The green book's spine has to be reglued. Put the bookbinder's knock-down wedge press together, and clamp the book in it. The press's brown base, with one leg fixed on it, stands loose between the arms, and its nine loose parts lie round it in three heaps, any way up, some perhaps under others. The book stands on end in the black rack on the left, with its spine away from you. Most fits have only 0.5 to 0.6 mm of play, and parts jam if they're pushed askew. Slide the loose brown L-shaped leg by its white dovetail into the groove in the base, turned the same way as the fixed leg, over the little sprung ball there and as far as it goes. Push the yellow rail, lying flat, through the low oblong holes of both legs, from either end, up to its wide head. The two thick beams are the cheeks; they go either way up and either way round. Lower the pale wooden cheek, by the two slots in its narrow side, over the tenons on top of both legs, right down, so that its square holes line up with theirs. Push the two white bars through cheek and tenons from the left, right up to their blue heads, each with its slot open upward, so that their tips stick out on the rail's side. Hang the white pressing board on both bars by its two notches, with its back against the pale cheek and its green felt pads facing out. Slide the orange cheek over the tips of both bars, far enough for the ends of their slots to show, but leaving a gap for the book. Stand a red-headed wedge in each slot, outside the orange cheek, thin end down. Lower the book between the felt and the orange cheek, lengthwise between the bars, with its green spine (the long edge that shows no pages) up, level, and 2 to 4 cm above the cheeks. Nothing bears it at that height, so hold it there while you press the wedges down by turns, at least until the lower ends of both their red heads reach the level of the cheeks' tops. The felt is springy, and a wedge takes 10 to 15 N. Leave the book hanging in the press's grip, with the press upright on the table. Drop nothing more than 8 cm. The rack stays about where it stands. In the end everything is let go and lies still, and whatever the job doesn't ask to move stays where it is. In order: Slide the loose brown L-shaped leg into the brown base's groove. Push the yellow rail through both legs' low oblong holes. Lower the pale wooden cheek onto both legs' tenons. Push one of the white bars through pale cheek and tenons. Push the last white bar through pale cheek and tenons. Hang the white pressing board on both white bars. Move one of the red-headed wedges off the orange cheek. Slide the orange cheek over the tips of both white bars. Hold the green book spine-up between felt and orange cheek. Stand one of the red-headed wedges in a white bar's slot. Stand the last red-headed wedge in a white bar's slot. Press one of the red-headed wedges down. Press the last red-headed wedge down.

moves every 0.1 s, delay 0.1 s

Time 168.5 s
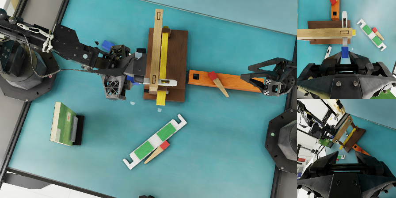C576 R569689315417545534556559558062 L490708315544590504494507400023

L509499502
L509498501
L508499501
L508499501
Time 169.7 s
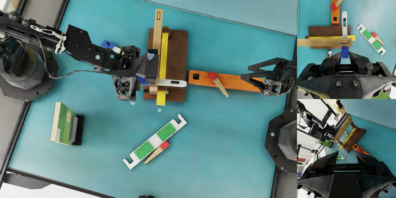C576 R569689315417545534556559558062 L497708314544590504494507400023

L502499502
L501499502
L501499502
L501499502
hold
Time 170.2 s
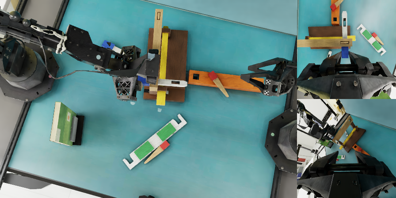C576 R569689315417545534556559558062 L498708314544590504494507400023

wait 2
L501498500
hold
L501499500499500500515
L501500500499500500515
L501499500499500499513
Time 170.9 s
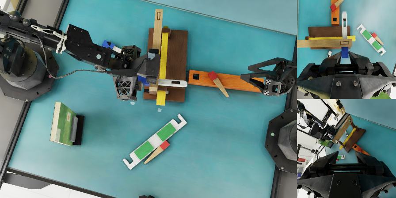C576 R569689315417545534556559558062 L498708314544590504494507400030

hold
L498501501
L498501500
L498501501
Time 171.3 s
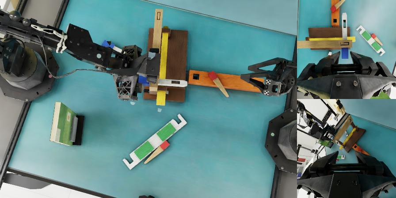C576 R569689315417545534556559558062 L498708314545589503494506400037

L498501501
hold
L498501500
L498501500
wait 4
L495491500500500501506
L491482500500500501506
L484472503501501501500
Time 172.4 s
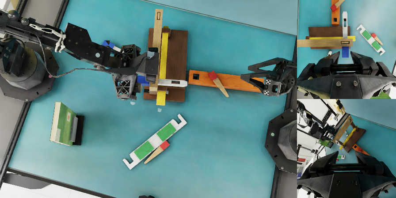C576 R569689315417545534556559558062 L497707315544590503494506400041

L482465505
L483480517503504503500
L487498528503506505500
L490510533503505506500
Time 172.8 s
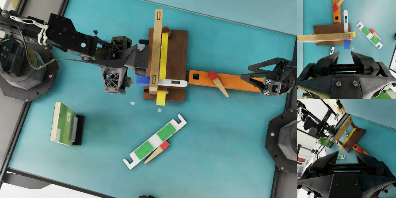C576 R569689315417545534556559558062 L490699318542591504490509401043

L487517534502504507500
L485520532502505507500
L486520529502505507500
L485520529501505507500
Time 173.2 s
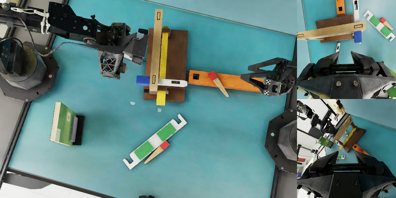C576 R569689315417545534556559558062 L486703330536593504482512402043

L483523529500506507500
L483523526499505506500
L482524526499504506500
L480525526498505506500
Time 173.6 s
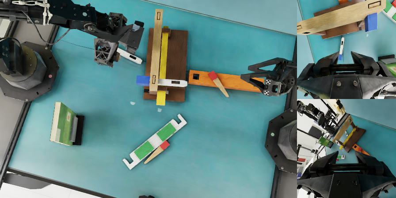C576 R569689315417545534556559558062 L480709340530595503473512404043

L482523523498504506500
L480523522497504505500
L478523520497505504500
L479521518497504504500
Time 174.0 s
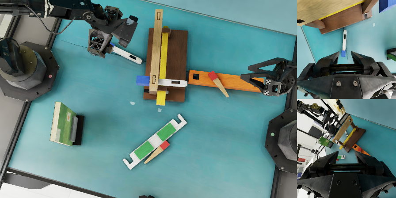C576 R569689315417545534556559558062 L475715348526597500466510406043

L481519515497502504500
L484517511497502503500
L486515509497502502500
L488513507497502502500
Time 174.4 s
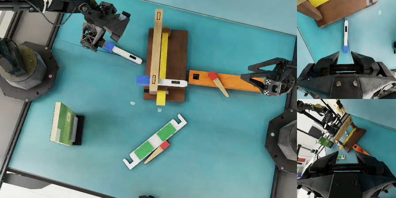C576 R569689315417545534556559558062 L468721355524597497460507408043

L492510503498501502500
L493509502498500502500
L493509501498501502500
L492510502497501502500
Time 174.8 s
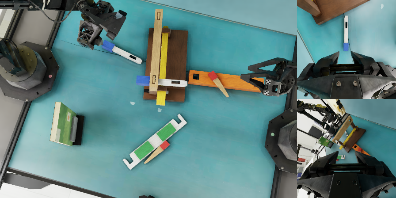C576 R569689315417545534556559558062 L466722357523597496459506409043

L492509503497501502500
L492509502497500502500
L492509501498500502500
L494508499
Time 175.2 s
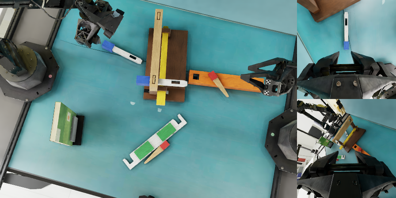C576 R569689315417545534556559558062 L463724358523597495457505410043

L497506499
L498505498
L498505498
L498504498
L498505498498500502500
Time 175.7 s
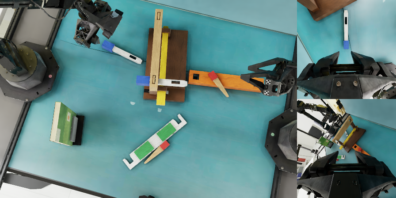C576 R569689315417545534556559558062 L463725359523597495457505410043

L498504499
L499502499
hold
hold
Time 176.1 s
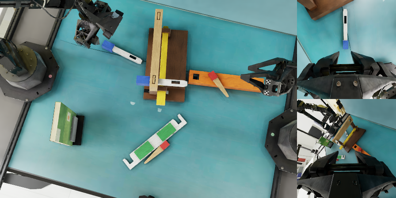C576 R569689315417545534556559558062 L462726358522597494457504410043

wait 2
L502511498
L504519497501499499500
L505522495
L505515495
L503512495
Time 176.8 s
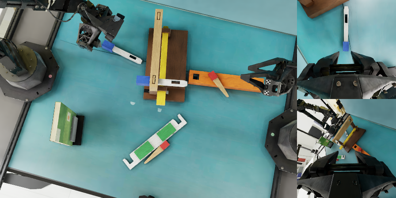C576 R569689315417545534556559558062 L463731358522597494459504409043

L503511496
L504511497
L504510497
L502508497
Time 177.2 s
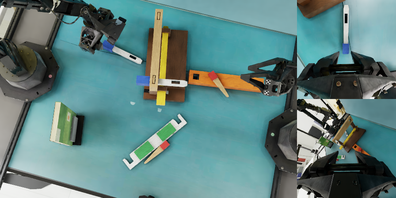C576 R569689315417545534556559558062 L464735358522597494459504409043

L502508496
L502508496
L503508496
L503505497
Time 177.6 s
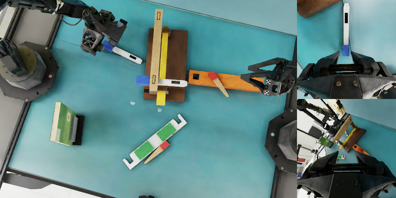C576 R569689315417545534556559558062 L464738357522597494459504409043

L501503497
L501501497
L501500498
L500500497
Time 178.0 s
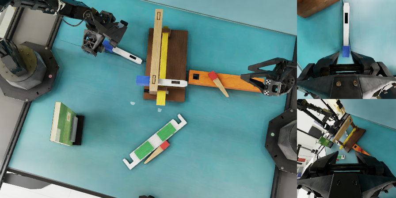C576 R569689315417545534556559558062 L465739357522597494459504409043

L500500497
L501500498
hold
hold
hold
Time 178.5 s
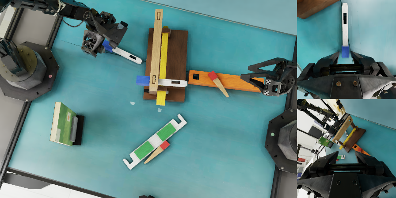C576 R569689315417545534556559558062 L465739357522597494458504409043

L500500500501500500460
L501499500501500500460
L500499500501500500471
L500500500500500500477
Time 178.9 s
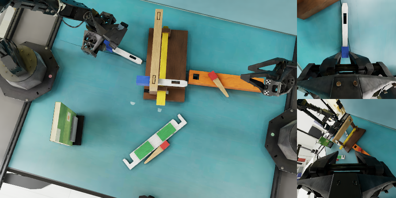C576 R569689315417545534556559558062 L465739356522597495457505410023

L500500500500500500477
L500499500500500500477
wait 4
L500489501
L500479500
L500465504500498500490
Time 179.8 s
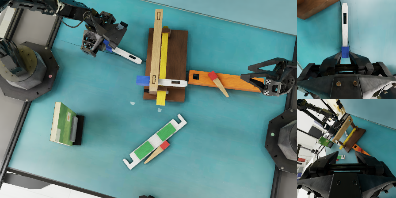C576 R569689315417545534556559558062 L464738356522597494457504410023

L503455508500496499490
L501451519500488498490
L497452528500482497490
L494455534499478497490
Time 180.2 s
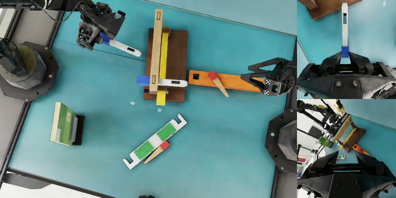C576 R569689315417545534556559558062 L463726357521598494462503408023

L493458534499477498490
L504467527500481498490
L517474520500486498490
L520484511501493498490
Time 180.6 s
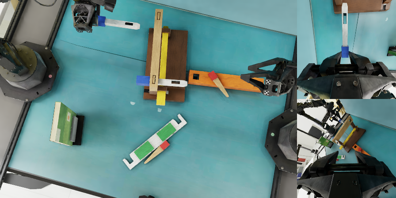C576 R569689315417545534556559558062 L461712367524597499491502400023

L517492506
L515496503
L514497503
L515497503
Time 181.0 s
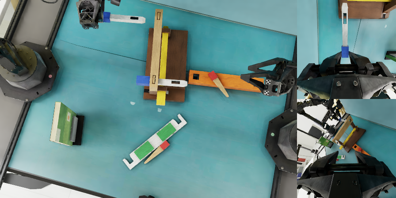C576 R569689315417545534556559558062 L465709368524597500494502400023

L513496504
L510496505
L508497505
L507497505
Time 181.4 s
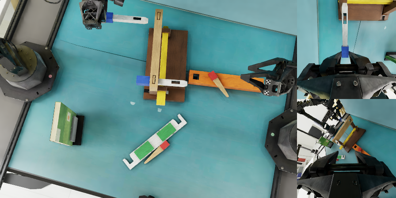C576 R569689315417545534556559558062 L467709368524597500494502400023

L506497504
L506497504
L505498503
L503499502
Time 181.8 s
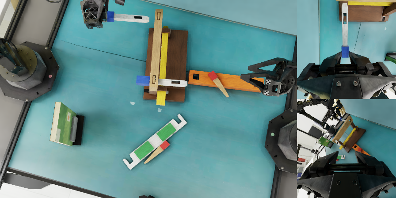C576 R569689315417545534556559558062 L468709368525597501494502400023

hold
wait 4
L502500499
L505499499
L507500499
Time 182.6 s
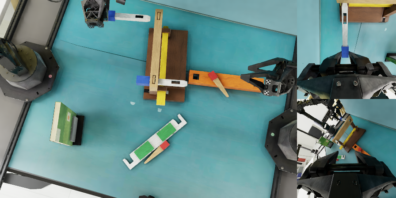C576 R569689315417545534556559558062 L469709369525597501495503400023

L508500500
L504500500
hold
hold
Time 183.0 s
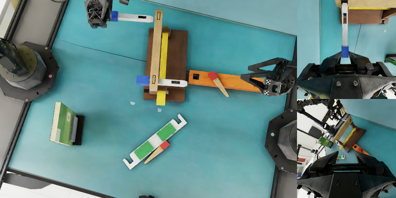C576 R569689315417545534556559558062 L471709368525597501494503400023

hold
L501499500501500500490
L502500499
L503499500
L504500500
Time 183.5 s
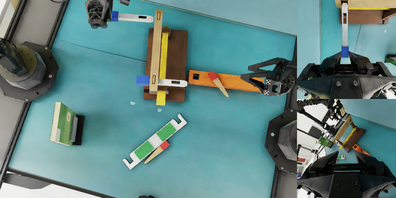C576 R569689315417545534556559558062 L471709368525597502494503400023

L504500500
L504500500
L505500499
L505500499
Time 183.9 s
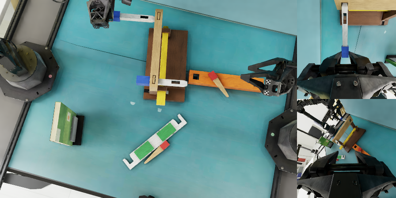C576 R569689315417545534556559558062 L473709368525597502494503400023

L507500499501500499490
L508500500
L506500500
L506499500
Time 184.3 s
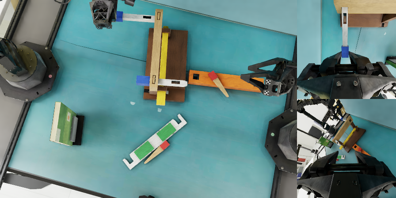C576 R569689315417545534556559558062 L475709368526597503494504400023

L506500499
L507500500
L507500499
L508500499
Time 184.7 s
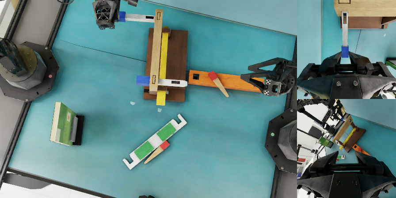C576 R569689315417545534556559558062 L477709368526596503494504400023

L508499499
L508499499
L508500499
L507500500
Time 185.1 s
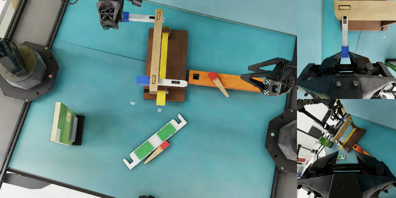C576 R569689315417545534556559558062 L480709368526596503494504400023

L507499500
L507500499
L507500499
L507499499
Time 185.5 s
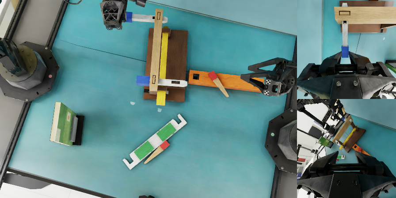C576 R569689315417545534556559558062 L483709368526596503494504400023

L508499499
L507500499
L507499499
L508499499
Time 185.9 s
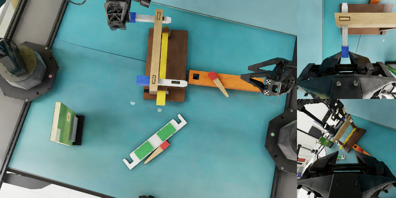C576 R569689315417545534556559558062 L485709368526596503494504400023

L507499499
L506499499
L507499499
L507499499
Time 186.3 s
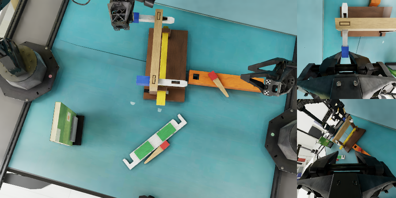C576 R569689315417545534556559558062 L488709367526596503494504400023

L507499499
L507499500
L506499499
L506498499
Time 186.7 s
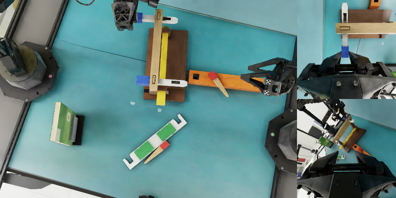C576 R569689315417545534556559558062 L491709367526596503494504400023

L507498500
L507499499
L507498499
L508499500
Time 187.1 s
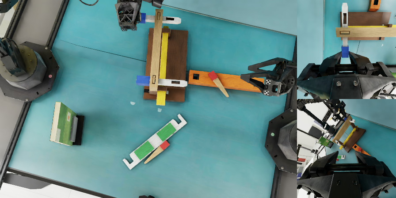C576 R569689315417545534556559558062 L493709367526596503494504400023

L507499500
L507498500
L507499499
L506498500
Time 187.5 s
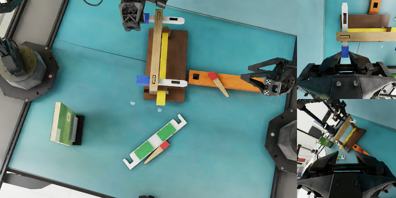C576 R569689315417545534556559558062 L496709367526596503494504400023

L506498499
L507498499
L507499499
L507498500
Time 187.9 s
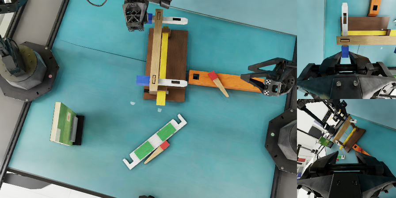C576 R569689315417545534556559558062 L499709367526596503494504400023

L507498499
L504498500
hold
hold
